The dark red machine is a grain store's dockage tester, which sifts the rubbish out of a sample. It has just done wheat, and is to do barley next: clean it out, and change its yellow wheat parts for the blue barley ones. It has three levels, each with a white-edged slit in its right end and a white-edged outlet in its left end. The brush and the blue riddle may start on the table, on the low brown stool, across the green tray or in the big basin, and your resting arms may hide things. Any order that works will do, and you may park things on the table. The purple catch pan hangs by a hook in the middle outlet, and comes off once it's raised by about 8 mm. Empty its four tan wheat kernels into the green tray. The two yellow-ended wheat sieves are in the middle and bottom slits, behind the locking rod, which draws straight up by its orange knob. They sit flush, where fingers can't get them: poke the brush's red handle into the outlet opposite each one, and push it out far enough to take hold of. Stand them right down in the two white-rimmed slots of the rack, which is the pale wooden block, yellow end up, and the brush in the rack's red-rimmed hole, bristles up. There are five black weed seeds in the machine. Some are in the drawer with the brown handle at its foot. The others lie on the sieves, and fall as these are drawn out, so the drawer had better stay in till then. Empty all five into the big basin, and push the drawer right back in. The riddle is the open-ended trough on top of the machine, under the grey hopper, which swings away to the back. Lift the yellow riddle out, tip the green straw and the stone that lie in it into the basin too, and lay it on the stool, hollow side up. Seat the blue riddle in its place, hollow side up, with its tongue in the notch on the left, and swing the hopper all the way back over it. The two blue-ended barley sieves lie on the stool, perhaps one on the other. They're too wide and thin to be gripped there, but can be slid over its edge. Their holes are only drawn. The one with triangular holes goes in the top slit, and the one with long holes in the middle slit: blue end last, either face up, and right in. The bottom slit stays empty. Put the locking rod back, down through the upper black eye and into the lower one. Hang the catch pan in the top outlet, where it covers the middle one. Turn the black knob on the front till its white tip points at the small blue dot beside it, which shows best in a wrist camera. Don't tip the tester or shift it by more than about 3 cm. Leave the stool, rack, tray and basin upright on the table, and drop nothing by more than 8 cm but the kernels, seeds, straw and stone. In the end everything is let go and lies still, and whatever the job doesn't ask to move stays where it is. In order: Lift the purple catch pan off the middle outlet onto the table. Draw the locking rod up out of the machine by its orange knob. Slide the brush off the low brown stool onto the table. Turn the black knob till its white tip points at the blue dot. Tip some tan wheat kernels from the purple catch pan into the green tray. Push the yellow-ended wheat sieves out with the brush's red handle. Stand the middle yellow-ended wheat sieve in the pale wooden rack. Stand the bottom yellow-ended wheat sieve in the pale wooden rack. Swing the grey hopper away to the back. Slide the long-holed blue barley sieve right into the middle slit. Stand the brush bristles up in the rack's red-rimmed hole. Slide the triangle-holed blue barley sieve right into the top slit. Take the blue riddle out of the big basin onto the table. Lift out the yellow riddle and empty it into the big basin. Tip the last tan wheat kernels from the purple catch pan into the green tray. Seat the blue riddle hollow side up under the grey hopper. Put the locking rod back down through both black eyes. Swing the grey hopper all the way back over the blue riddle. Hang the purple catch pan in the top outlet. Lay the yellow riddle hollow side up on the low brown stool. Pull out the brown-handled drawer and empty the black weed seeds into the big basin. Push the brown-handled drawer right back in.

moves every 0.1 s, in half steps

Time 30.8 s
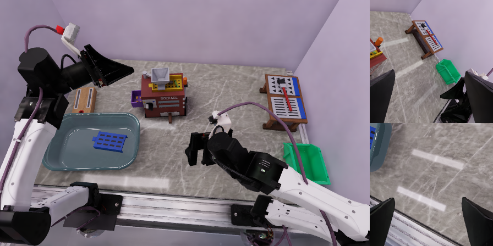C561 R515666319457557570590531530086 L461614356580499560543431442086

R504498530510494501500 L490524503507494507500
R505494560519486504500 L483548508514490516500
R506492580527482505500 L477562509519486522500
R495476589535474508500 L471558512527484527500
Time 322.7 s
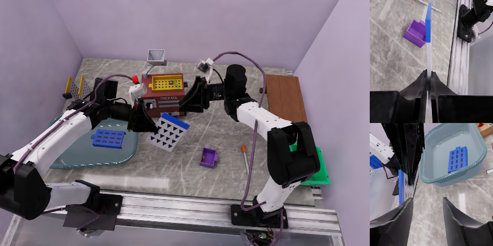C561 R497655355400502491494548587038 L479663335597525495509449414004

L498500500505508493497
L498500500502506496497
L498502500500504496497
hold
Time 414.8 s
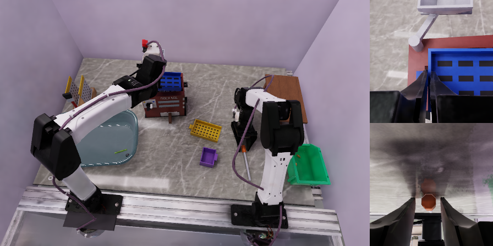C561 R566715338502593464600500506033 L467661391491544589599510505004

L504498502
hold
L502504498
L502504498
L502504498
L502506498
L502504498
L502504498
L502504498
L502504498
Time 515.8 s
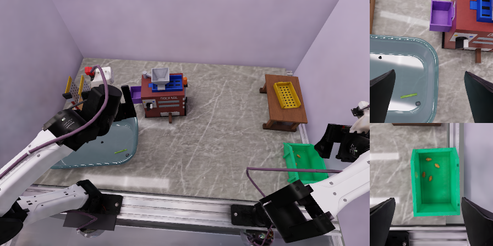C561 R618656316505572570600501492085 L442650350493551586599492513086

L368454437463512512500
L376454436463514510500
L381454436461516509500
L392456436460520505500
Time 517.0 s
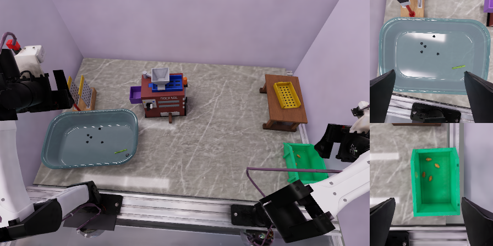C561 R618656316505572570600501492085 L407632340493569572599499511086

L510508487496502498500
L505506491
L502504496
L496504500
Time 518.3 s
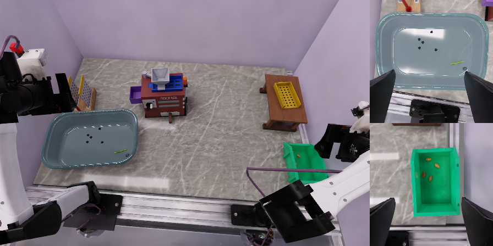C561 R618656316505572570600501492085 L408633339494571571599498510086

L498498504
hold
hold
hold
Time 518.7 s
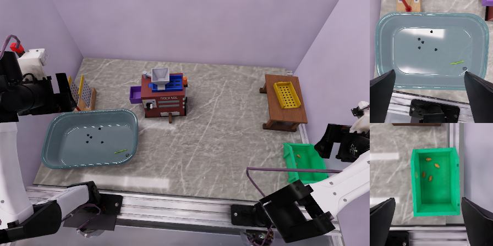C561 R618656316505572570600501492085 L408633339494571570599498510086

hold
hold
hold
hold
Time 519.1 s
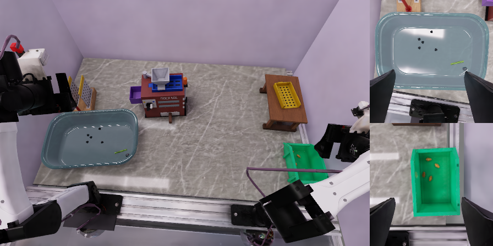C561 R618656316505572570600501492085 L408633339494571570599498510086

hold
hold
hold
hold
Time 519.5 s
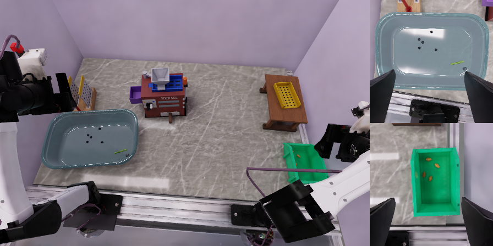C561 R618656316505572570600501492085 L408633339494571570599498510086

done
